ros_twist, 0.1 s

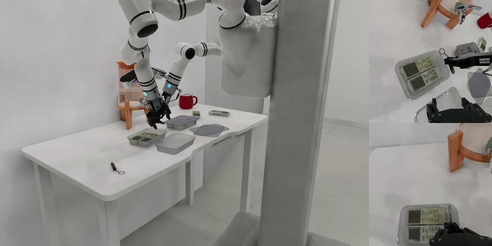R 386 71 76, 31 24 -92, 8 -97 -23, 11. L 293 153 108, 11 -50 -86, -36 -82 44, 62. Camera -394 1014 425, 53 -80 -28, -83 -56 0

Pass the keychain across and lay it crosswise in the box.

right_twist: {linear: {x: -0.004, y: -0.003, z: -0.088}, angular: {x: 0.00, y: 0.00, z: 0.00}}
right_gripper: {position: 0.000}
left_twist: {linear: {x: 0.000, y: 0.000, z: 0.000}, angular: {x: 0.00, y: 0.00, z: 0.00}}
left_gripper: {position: 0.062}
